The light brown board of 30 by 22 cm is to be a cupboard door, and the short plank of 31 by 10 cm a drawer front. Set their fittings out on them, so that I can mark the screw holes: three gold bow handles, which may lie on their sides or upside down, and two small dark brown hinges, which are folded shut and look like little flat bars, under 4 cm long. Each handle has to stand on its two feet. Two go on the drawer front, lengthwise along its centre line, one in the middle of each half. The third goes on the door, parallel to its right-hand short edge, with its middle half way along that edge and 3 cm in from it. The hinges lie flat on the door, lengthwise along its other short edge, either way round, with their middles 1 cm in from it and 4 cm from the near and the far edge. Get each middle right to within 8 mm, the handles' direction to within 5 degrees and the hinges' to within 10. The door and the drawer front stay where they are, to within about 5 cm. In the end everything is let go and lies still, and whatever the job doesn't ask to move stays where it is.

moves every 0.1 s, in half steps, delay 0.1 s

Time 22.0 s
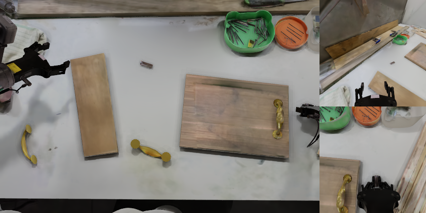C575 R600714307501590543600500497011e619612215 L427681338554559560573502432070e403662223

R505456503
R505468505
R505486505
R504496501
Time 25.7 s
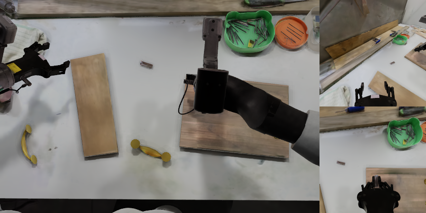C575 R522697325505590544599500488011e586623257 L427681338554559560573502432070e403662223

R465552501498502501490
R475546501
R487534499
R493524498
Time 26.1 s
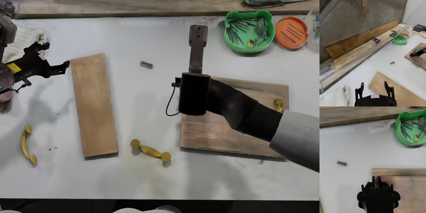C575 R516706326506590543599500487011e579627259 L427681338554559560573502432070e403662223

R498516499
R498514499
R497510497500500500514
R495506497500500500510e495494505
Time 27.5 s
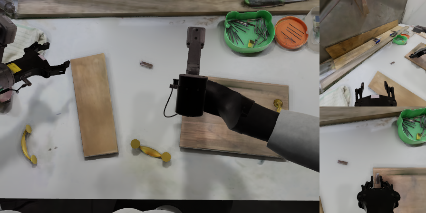C575 R515705326506590543599500487020e578626259 L427681338554559560573502432070e403662223

R501472504
R503488503
hold
hold
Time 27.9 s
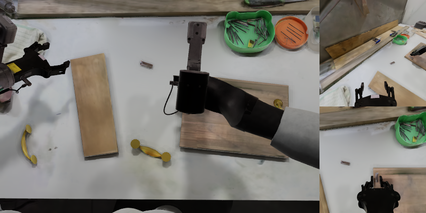C575 R515701326506590543599500487020e579624260 L427681338554559560573502432070e403662223

hold
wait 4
R492502486498490501514
R482502474496478501514
R474504459496470499509
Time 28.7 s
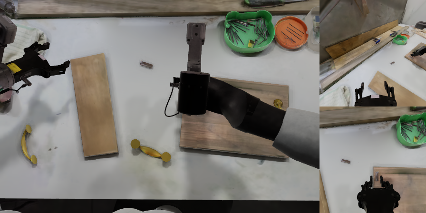C575 R514701324503591542600500492028e580624259 L427681338554559560573502432070e403662223

R472502452496466499500
R468502445496464499500
R470502444496464499500
R465504443496464499500
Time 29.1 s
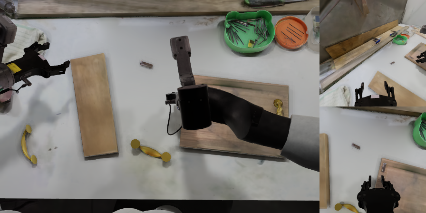C575 R508701314493592539599500516033e583622258 L427681338554559560573502432070e403662223

R468502445495464497500
R467502443495464497500
R466502445495466497500
R465504443495464497500
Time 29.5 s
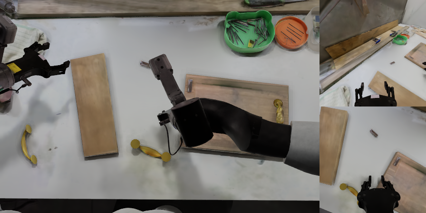C575 R501702302485594532591500541033e584620259 L427681338554559560573502432070e403662223

R463502444495464497500
R465504443495464497500
R466504445497462497500e488510503
R469508448497462497500e488514503
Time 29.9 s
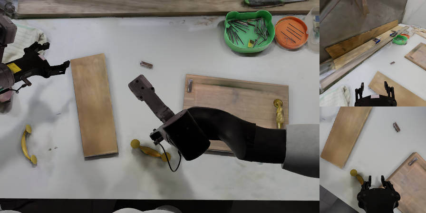C575 R494702291480595525577500563033e582619260 L427681338554559560573502432070e403662223

R468508453496468499500
R479506469498478499500
R484508473497480497500
R485508477497478497500
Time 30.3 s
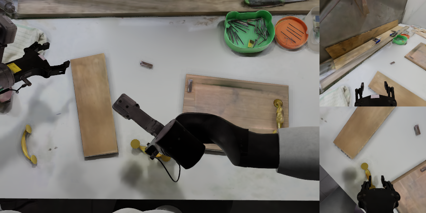C575 R489703283477596518563500578033e580620260 L427681338554559560573502432070e403662223

R486508481499480498500
R490506486499486498500
R492506486499486498500
R493506491499486498500
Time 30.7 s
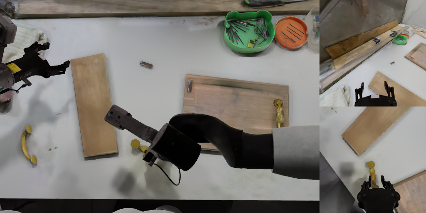C575 R487705279477596514553500585033e578620261 L427681338554559560573502432070e403662223

R493508491499488498500e486480510
R494506493499488498500e485476513
R495506495501488498500
R496506495499488498500
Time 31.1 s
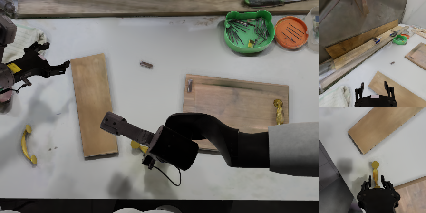C575 R486706278477597511545500589033e576617263 L427681338554559560573502432070e403662223

R496504495499492498500
hold
Re493490504
Re495490504
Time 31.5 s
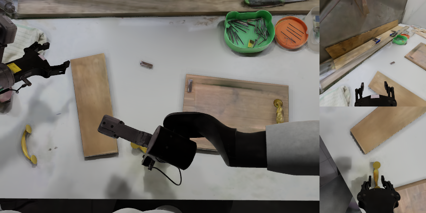C575 R486706277477597510541500591033e575617263 L427681338554559560573502432070e403662223

hold
hold
hold
R500528500
R501548502500502500500
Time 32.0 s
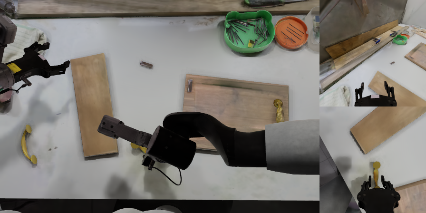C575 R485707277477597511541499591033e575616264 L427681338554559560573502432070e403662223

R502542499
R499522498
R499514498
R499510498498500501482
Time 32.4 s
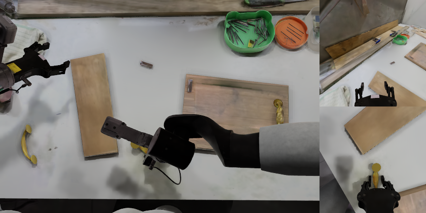C575 R486713278477597511542500591033e574619264 L427681338554559560573502432070e403662223

R499508498498500501482
R500504500500500500473
R499502498500500500482
R499502498500500500483
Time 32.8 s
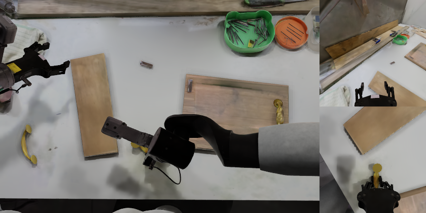C575 R486714278477597510542500591017e573620263 L427681338554559560573502432070e403662223

R499502498500500500484
R499502498500500500484
R501494498
R501484498
R500462500
R502446506502500499485
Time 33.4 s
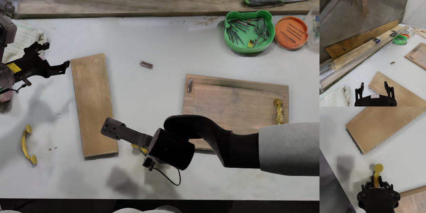C575 R485712277477597510542501591016e574619264 L427681338554559560573502432070e403662223

R502464506502500499485
R501486504502500499486
R502498501
hold
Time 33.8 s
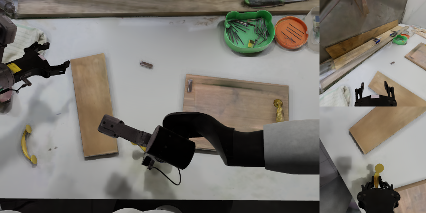C575 R485707277478597510542500591015e575616264 L427681338554559560573502432070e403662223

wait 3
R498496501491504507490
R496494501482508511490
R496494507475510515490
R493496506472512518490
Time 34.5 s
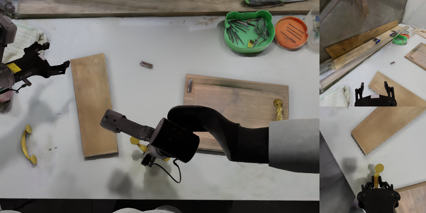C575 R485706277472596502544511589015e576616263 L427681338554559560573502432070e403662223

R496498507472514518490
R495500505470512519490e511500495
R495500505471512521490e509500495
R498502509474514520490
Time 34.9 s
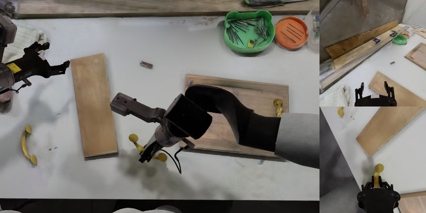C575 R482705276458589484547537580014e580618261 L427681338554559560573502432070e403662223

R500504506474514520490
R497504503472514520490
R497504505472514520490
R497504503473514522490
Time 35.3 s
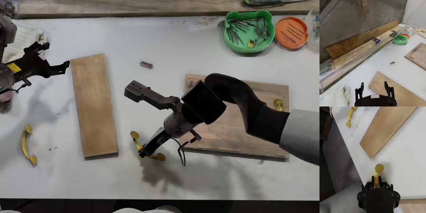C575 R482704277444578472547558567014e582621259 L427681338554559560573502432070e403662223

R499506502475514522490
R501508502475514522490
R502506501478512519490
R502508501483510513490
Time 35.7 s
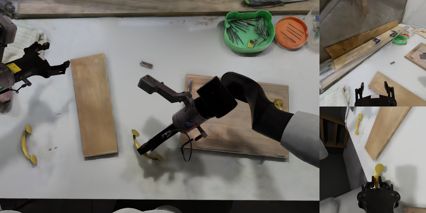C575 R481704277429561465541576550014e582626257 L427681338554559560573502432070e403662223

R500514500491504507490
R500522500
R498518499
R499514496
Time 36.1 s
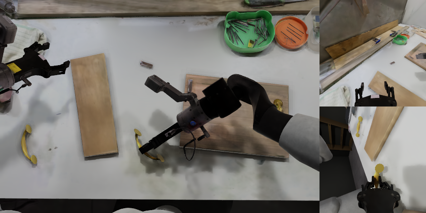C575 R481706278426556464539580545014e582629256 L427681338554559560573502432070e403662223

R499508496500500500538
R498504499500500500538
R498502499500500500531
R498502499500500500512
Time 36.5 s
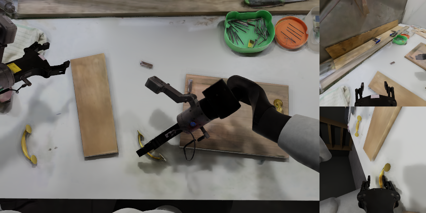C575 R481708277426556464539580545044e582630256 L427681338554559560573502432070e403662223

hold
hold
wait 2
R504498505
R509496510
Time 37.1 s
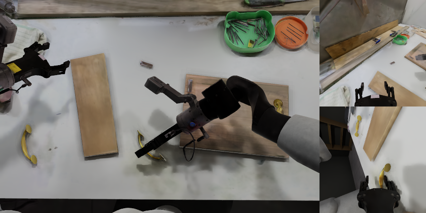C575 R481708277426556464539580545051e581630256 L427681338554559560573502432070e403662223

R518494520
R524492526
R519480522513500488500
R512468513525500478500
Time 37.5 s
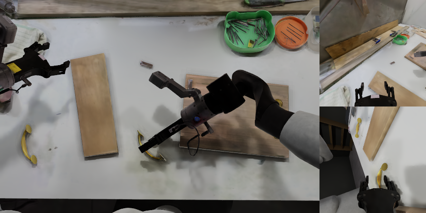C575 R484707281427558465540579546051e582628257 L427681338554559560573502432070e403662223

R506450507529498477500
R508450506529498477500
R505468503518498489500
R502486501
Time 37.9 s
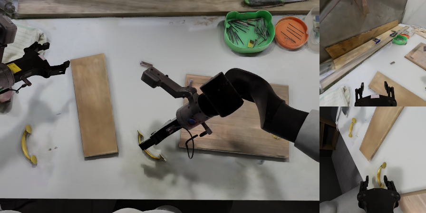C575 R485699282437574477551562559051e587621256 L427681338554559560573502432070e403662223

R503498503
R503500503
R503500503
R503498503
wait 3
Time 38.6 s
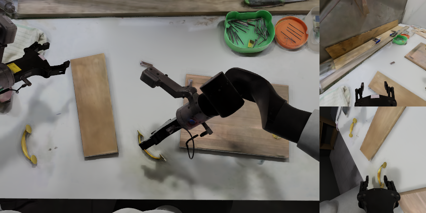C575 R486698283437575477551561560051e588619256 L427681338554559560573502432070e403662223

hold
R514488504503504497500 L515508500495508505460
R527476507505508495500 L530516502490518509460
R543464511509510493500 L545522504485526514468e438456546
R549462513510512491500 L552528506485528519486e431444559
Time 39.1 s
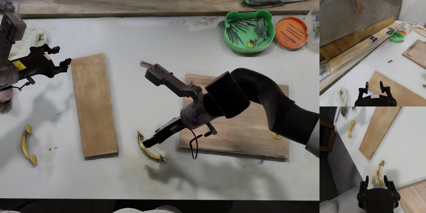C575 R489695284439577482555558560051e592617254 L431682338556564552567501426036e399660227

R554462516510512491500 L557534503486532523495
R554464516510512491500 L559532504485532521500
R556466515508512492500 L560528506487530520500
R556468515508512492500 L560528508489530522500e471444589
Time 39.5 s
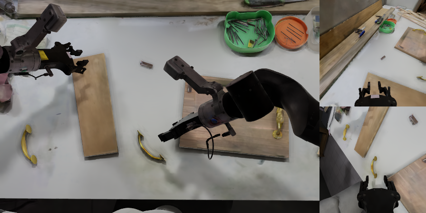C575 R500688287443582492564550558051e600610249 L443689339555577533550501413027e389650241

R559472517509512489500 L562528506489530522500e481442595
R561474516509512489500 L556530507491530526500
R561478516508510492500 L558528509494530524500
R561480516507512490500 L561526510496530522500
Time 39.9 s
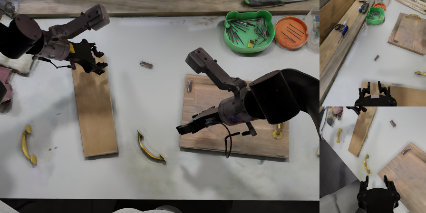C575 R512683291448586502572542555051e606605242 L455696340547587515530501405027e388642259

R563482516509512489500e522468469 L563524509496530522500e541482588
R562484514507512490500 L565524511496532522500e548480588
R565486517507514488500 L557524511498532523500
R565488517507514488500 L557524511500530523500
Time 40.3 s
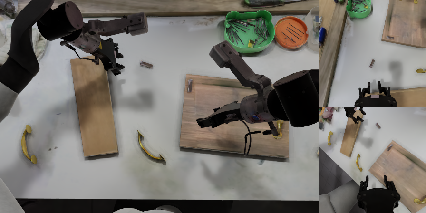C575 R525679294456589512580533550051e611599235 L466702341534594503508500400027e396639276

R564492515507512488500 L557524509500530523500
R564494515507512488500 L554524508500532523500e563478563
R564496515506514486500 L547524505503532524500e558470559
R564498515508516485500 L536522509505530526500
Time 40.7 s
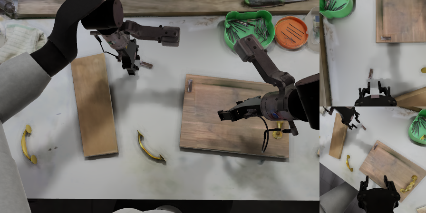C575 R539678298466592521587523544051e614597230 L477708342517598497486500401027e408638288

R535500507504510491500 L522512506504518513500
R531502506502508491500 L518510503503516512500
R536504509505510488500 L512512505504518513500e528474525
R536504509506512490500 L517512501504518513500e530472527
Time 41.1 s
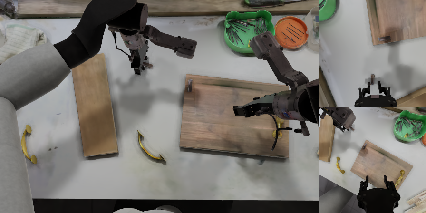C575 R548678301475593527592513537051e616595227 L481711343505600498472500404027e416635294

R521504502503506495500 L507506504505510509500
R517506501500506494500 L504502501501504504500
R519508503502508491500
R515508502502506493500 Le501474512
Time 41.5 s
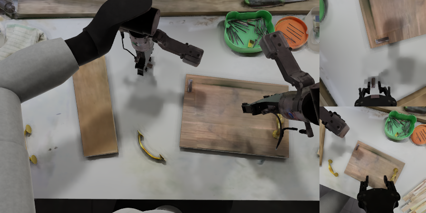C575 R553678302481594530594508532051e616595225 L483712343500600500466500406027e420632297

R511506501501504496500 Le499468513
R509506502501504496500 L492498508
R509506502501506496500
R506506500501504496500
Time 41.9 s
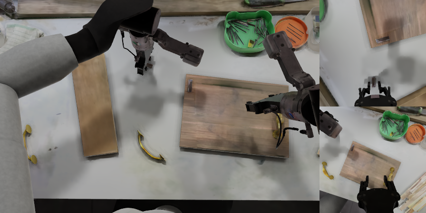C575 R556679303487594532596503528051e616595225 L483712344500600500465500406027e420628298

R506506498501504496500 Le501468512
R506504498 Le502462514
R501504498 L493496506
R500502500
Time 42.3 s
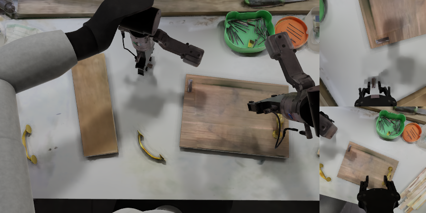C575 R558680303490594533597501526051e616595226 L483712343500600500465500406027e420625300

hold
hold
hold
hold
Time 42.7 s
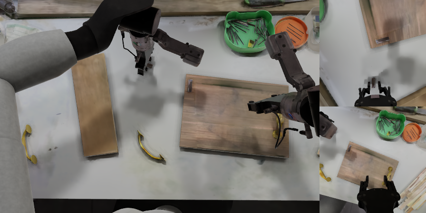C575 R558680303490594533597501525051e616595226 L483712343500600500465500406027e420624300

hold
hold
hold
L499504502500504500500
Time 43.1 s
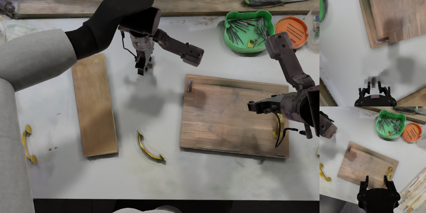C575 R558680303490594533597501526051e616595226 L483712343500600500466500406027e420624300

L497508503500506500500
L497510503500506500500
L499510502
L498510501e506482507
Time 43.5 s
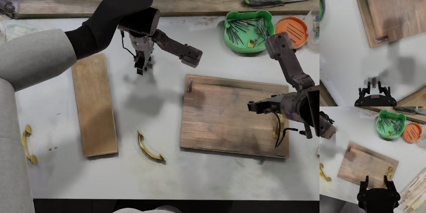C575 R558680303490594533597501526051e616595226 L482713344500600500463500407027e420624300

L500508500e507478509
L497504505
L501504502
L502506499
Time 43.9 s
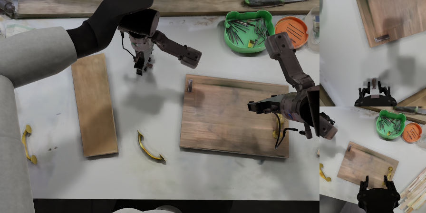C575 R558680303490594533597501526051e616595226 L482715344500600500462500407027e421621301

L501506498
L501508498e505488505
L501508498e506486507
L500500500500500500500
